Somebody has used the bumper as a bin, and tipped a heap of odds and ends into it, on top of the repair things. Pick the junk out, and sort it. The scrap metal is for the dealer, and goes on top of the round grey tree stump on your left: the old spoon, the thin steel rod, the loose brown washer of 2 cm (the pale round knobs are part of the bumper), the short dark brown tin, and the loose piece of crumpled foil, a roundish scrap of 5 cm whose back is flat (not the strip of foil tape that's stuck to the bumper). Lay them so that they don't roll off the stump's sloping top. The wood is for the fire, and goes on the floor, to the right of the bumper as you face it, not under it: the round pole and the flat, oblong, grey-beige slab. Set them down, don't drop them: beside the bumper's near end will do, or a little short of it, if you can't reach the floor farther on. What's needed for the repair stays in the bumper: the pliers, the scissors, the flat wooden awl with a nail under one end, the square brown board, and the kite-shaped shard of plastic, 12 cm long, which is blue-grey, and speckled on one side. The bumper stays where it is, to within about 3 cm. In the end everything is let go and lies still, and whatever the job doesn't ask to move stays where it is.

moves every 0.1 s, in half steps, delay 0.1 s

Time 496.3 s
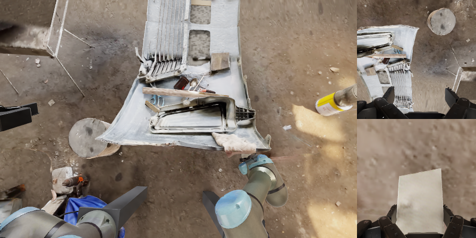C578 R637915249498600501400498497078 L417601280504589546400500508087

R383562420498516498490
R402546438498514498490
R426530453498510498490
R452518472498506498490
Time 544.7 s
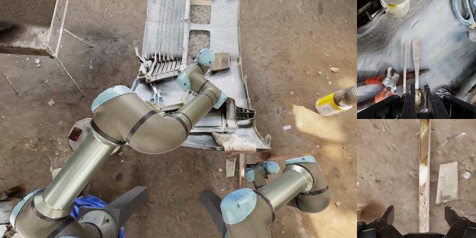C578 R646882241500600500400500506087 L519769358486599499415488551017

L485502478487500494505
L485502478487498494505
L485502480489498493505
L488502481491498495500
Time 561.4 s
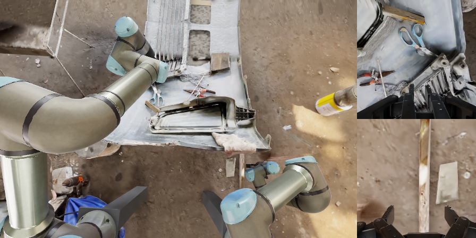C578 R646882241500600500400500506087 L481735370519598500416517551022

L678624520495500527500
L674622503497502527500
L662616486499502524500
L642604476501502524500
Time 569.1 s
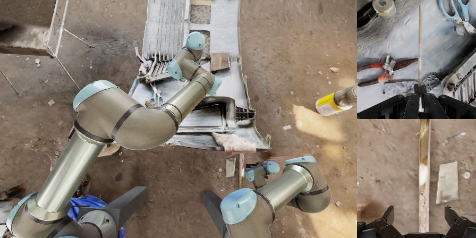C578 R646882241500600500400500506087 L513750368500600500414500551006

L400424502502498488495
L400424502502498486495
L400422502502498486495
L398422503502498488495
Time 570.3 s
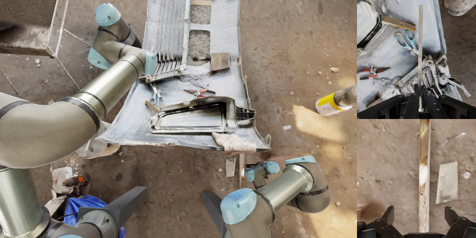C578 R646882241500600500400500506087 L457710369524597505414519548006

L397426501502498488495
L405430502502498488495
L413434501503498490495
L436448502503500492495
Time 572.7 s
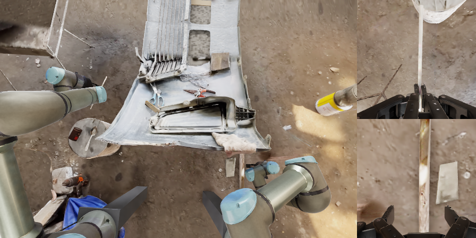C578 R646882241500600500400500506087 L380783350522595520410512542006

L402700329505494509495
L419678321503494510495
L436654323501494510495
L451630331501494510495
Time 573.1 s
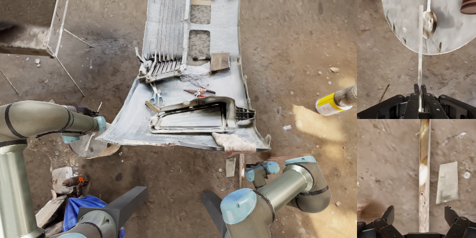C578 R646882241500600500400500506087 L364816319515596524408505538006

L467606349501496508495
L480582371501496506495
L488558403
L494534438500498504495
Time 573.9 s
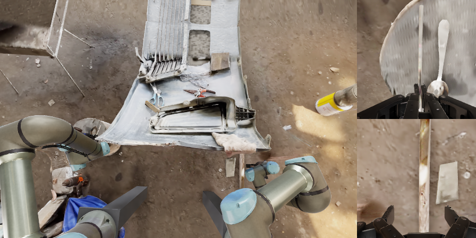C578 R646882241500600500400500506087 L359834291510596525407500536006

L501502496
L502502498
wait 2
L502512500
L502522502
L500530504
L500528504
L500520502
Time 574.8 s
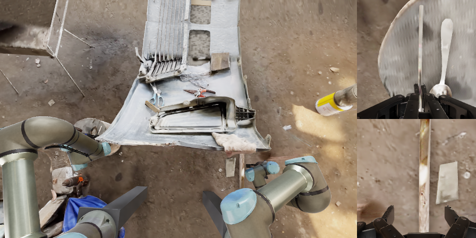C578 R646882241500600500400500506087 L359838292510596525407500536006

L502512500
L500504500
L500504500
L500502500500500500514
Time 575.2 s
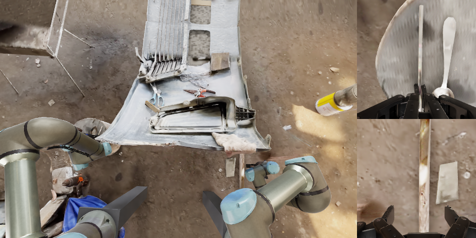C578 R646882241500600500400500506087 L359840292510596525407500536006

L500502500500500500514
L500500500500500500514
hold
hold
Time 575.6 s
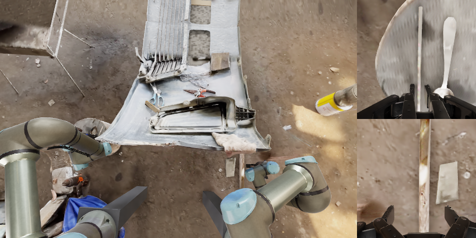C578 R646882241500600500400500506087 L359840292510596525407500536019

hold
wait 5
L498480498
L496460497
L486430504
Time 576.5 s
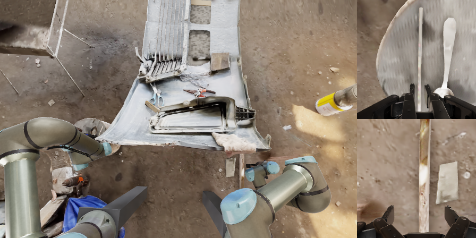C578 R646882241500600500400500506087 L359837291510596525407500536019

L479418513
L484402534500502498500
L494396551500506498500
L513398575500510496506
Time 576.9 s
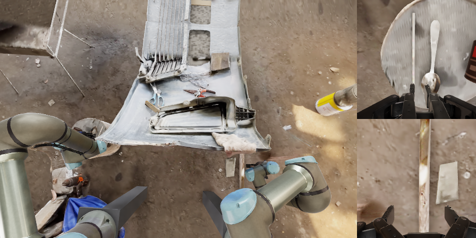C578 R646882241500600500400500506087 L356821296511596524407501537019

L529408585500512496506
L538416594500514496509
L538416594500514496500
L536416594500514496506
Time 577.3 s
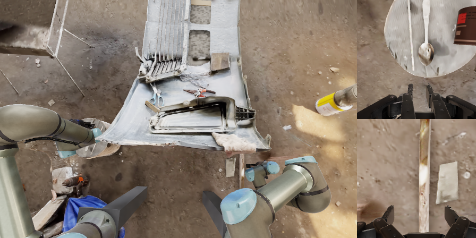C578 R646882241500600500400500506087 L362805312515596523410503544028

L536414596500514496500
L538414592500514496507
L542414592500514496500
L547412585500514496508
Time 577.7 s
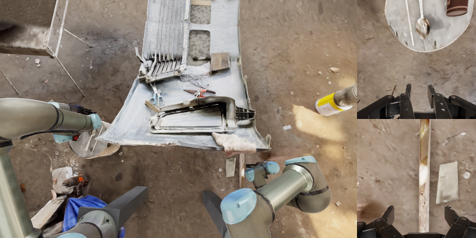C578 R646882241500600500400500506087 L369790328519596520415506552036

L552410582500516496500
L559408573500516496507
L565408571500516496500
L572408562500514496500
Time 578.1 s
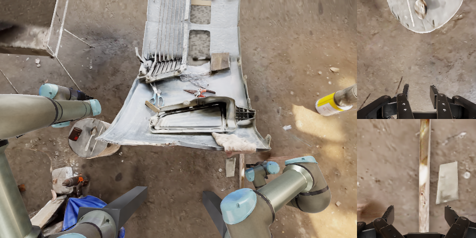C578 R646882241500600500400500506087 L379775341523596517420509560043

L576406557500512496500
L580406544500512496500
L584406540500512496500
L590410529500512496500
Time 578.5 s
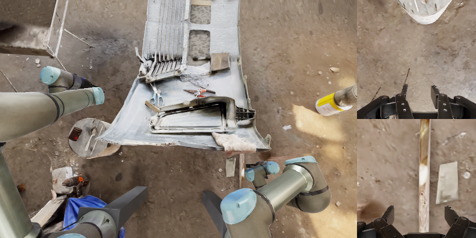C578 R646882241500600500400500506087 L393758350527595514426511566043

L593412523500510496500
L597412516500510496500
L596414512500510498500
L598414510500512498500
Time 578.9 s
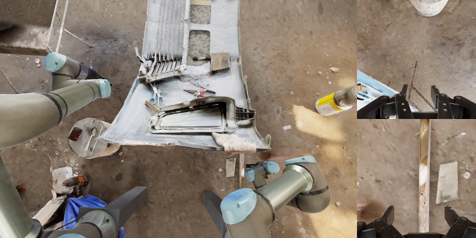C578 R646882241500600500400500506087 L411742354530595512431513571043

L598416508500512498500
L598414508500512496500
L600416508500510496500
L592420507500510496500
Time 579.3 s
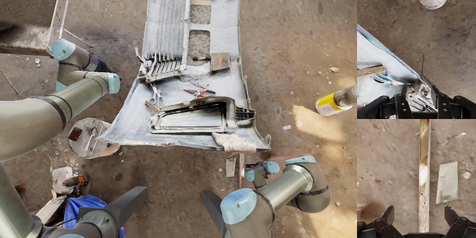C578 R646882241500600500400500506087 L428728355532594509436514576043

L584426510500508498500
L563442506500506498500
L549454506500504498500
L525476503
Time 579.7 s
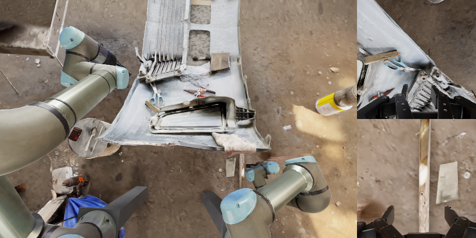C578 R646882241500600500400500506087 L441717356534594507440516578043

L512488502
L502496502
hold
hold
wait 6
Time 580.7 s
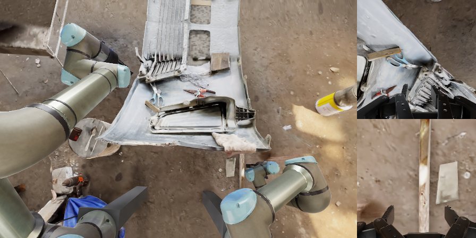C578 R646882241500600500400500506087 L442715356534594507440516578043

L511506505498500500500
L542524517492502503500
L591552531485502508500
L638582539479502513500
L674604537474502517500
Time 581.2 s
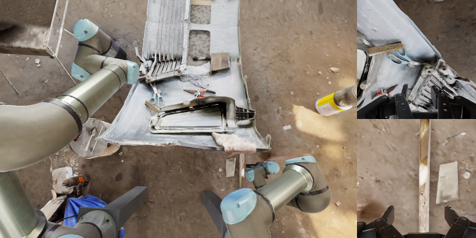C578 R646882241500600500400500506087 L457722361531595500440519578043

L702620523472504522500
L716632501473504526500
L719636479475504527500
L708632456477504529500
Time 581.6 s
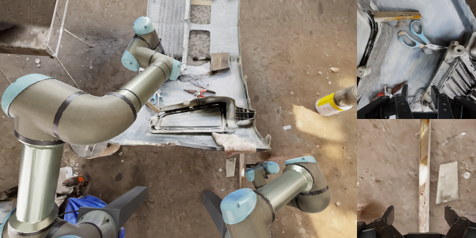C578 R646882241500600500400500506087 L495744363516597483439523575043

L686624441481506529500
L653608433487506526500
L614584442493504521500
L567556457496502515500
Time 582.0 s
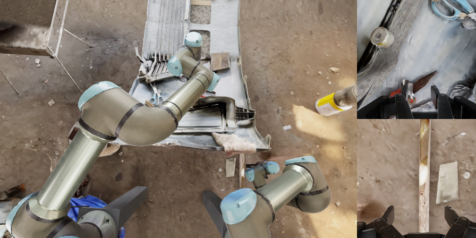C578 R646882241500600500400500506087 L526763353500597474438520576043

L526528481497500506500
L503512494
L498506498
L496506499
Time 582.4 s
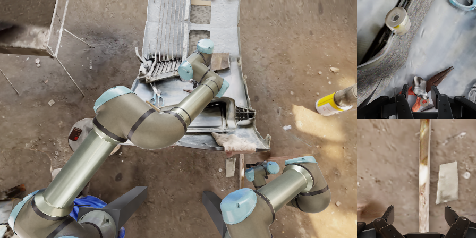C578 R646882241500600500400500506087 L530766350497596473437519575043

L496506499
L496506499
L496506499
L498504498
hold
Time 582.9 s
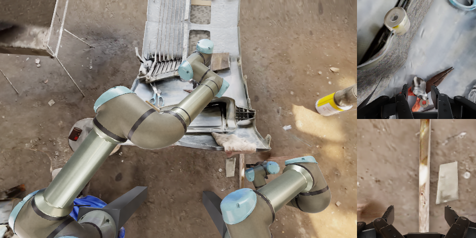C578 R646882241500600500400500506087 L529767350497596473437519575043

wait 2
L498504498504498500500
L498510496510494497500
L497512494514490496500
L503506496515488494500
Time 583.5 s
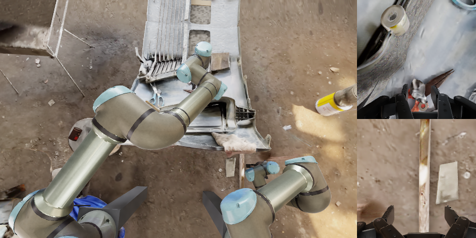C578 R646882241500600500400500506087 L528769349499597477435517574043

L502502498510492497500
L502502498506496497500
L504504500
L504508498
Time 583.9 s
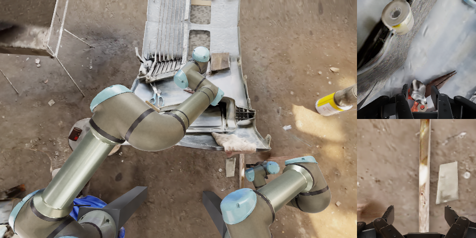C578 R646882241500600500400500506087 L528771348501598481432515572043

L504506500
L502510498
L502510498
L502510498
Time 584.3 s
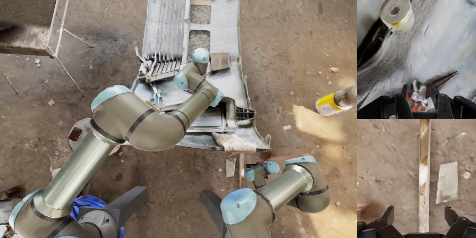C578 R646882241500600500400500506087 L528773348501598481432515572043

L502508498
L502506500
L502506500
L502504500
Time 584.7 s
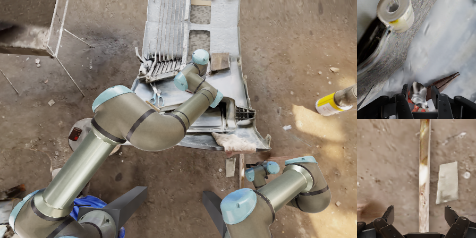C578 R646882241500600500400500506087 L528774348501598481432515572043

L504502501
L504502501
L504504500
L502504498
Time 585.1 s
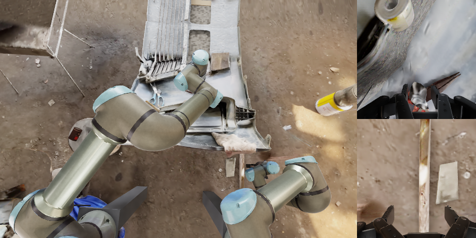C578 R646882241500600500400500506087 L528775348501598481432515572043

L502504500
L502506498
L502506500
L504504500
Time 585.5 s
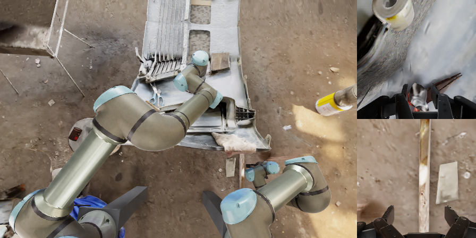C578 R646882241500600500400500506087 L528776347501598481432515572043

hold
L502502500
L502504500
hold
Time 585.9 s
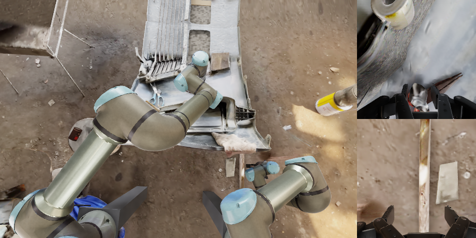C578 R646882241500600500400500506087 L528777347501598481432515572043

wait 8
L500500500
L500502500
hold
L500504500
